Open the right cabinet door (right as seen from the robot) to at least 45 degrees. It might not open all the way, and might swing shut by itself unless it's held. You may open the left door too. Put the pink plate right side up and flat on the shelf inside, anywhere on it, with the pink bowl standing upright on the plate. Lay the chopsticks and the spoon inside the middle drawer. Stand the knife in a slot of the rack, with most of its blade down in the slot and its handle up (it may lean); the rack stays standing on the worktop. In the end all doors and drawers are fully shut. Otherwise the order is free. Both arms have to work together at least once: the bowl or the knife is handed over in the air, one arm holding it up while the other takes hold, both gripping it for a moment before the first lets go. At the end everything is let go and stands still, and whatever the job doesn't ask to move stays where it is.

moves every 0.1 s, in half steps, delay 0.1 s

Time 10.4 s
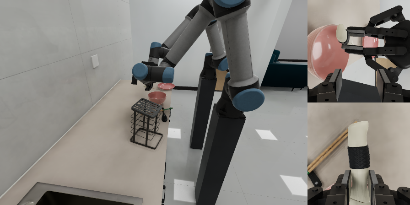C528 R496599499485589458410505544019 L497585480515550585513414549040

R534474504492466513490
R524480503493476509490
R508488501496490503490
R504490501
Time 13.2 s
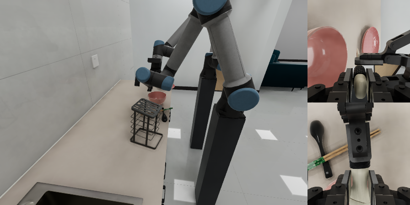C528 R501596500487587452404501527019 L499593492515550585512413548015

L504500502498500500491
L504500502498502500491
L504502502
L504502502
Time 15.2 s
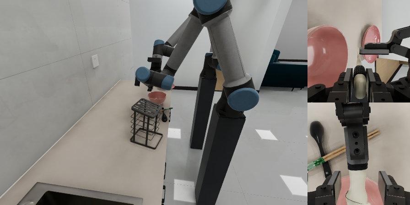C528 R501593501486586451404500527042 L500593493516550585512414549015

R516456530504498501500
R538472533516488500500 L499494490
R557496529526480501500 L496490481
R587528527544466504500 L491474457
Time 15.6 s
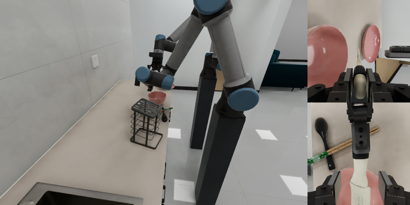C528 R506588505488590457402497521042 L500592491516550585512414549015

R606544526552458505500 L488464440
R619558527562450506500 L484440417494500503490
R621562530566450506500 L483428409483502506490
R613570531569452511478 L484406405464506514490
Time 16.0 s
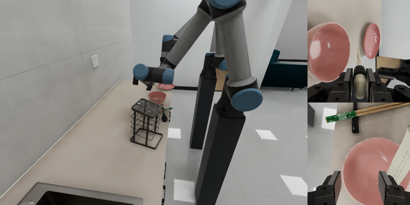C528 R525596510491599488401490491042 L498584479517554582513416552015

R603576529571454515478 L487398410449508518490
R585588531570458521478 L491388412439510520490
R575596530571462525493 L493388412437510520490
R559606530571466529500 L493386414437512520490
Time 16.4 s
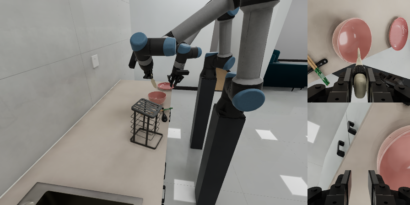C528 R540610514477593527409488460020 L497565463514580558525441577015

R549610528570468533500 L493386416437512518490
R541614529570470537500 L491388414437512518490
R537614529570470539500 L491390410437510518490
R534622531570472539500 L489412400447508517490
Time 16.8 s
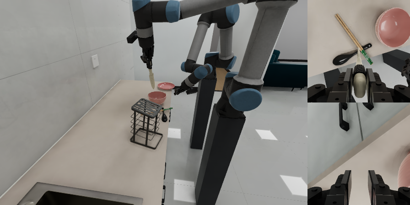C528 R547628518449567555421490439020 L496546447507598521536478591015

R530630532568474539500 L485430393458506513490
R520640531560484536500 L483468385477504507490
R512642530552490535500 L481486381487502504490
R500644530541500529500 L484506389
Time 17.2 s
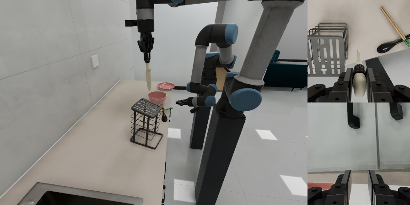C528 R551652523431529567430498428020 L493537428501600502540498592015

R496638530533504526500 L484508403
R495592520520506517500 L489508442
R498578518516504514500 L491504463
R496574518515504512500 L493502477
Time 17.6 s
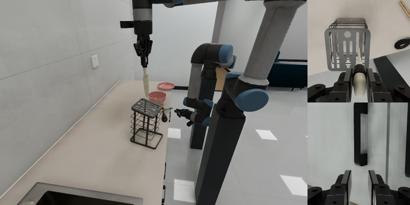C528 R550670526430509571429500430020 L492539416501600501540498592015

R496576518515504512500 L495502479
R498552516511504507500 L496502487
R503526510506502503500 L497500496
R503514508 L497500496
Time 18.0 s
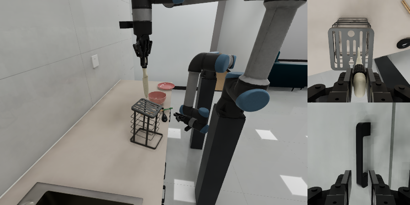C528 R549680528432500573427499432020 L492539414501600501540498592015

R503506506 L497500496
R503504508 L496500498
R503504506
R503504506
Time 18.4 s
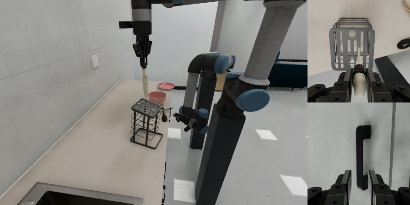C528 R549680528432500573427499432020 L491539413501600501540498592015

R503504506
R503504506
R503504506
R503504506
R503504506
R503504506
R503504504
R501502504
R502502502
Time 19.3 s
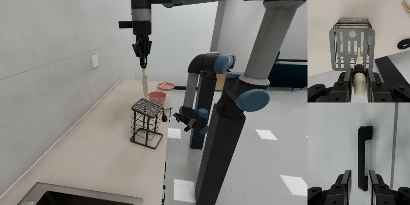C528 R549680529432500573427500432020 L491539413501600501540498592015

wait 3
L502510496
L505518493502500502490
L507530489
L510532487501502504490
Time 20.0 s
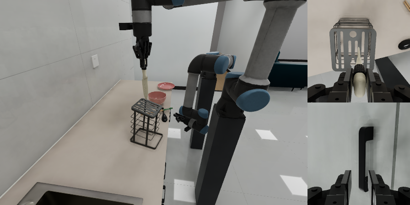C528 R549680529432500573427500432020 L491541412500600502540498592015

L507528491
L507520495
L504514499
L504516499
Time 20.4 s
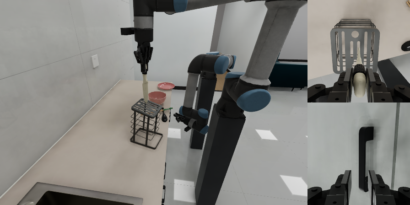C528 R549680529432500573427500432020 L492546411499600502540499592015

L502516500
L502516500
L504514501
L504512501
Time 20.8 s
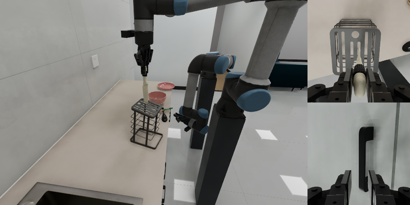C528 R549680529432500573427500432020 L492548411498600502540499592015

L504510501
L502510500
L502510500
L502512500
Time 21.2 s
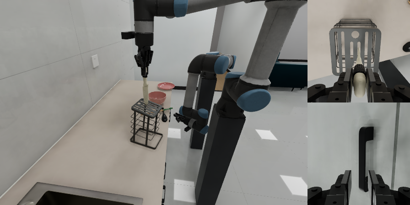C528 R549680529432500573427500432020 L492549411498600502540499592015

L504508501
L504506501
L504504501
L504504501
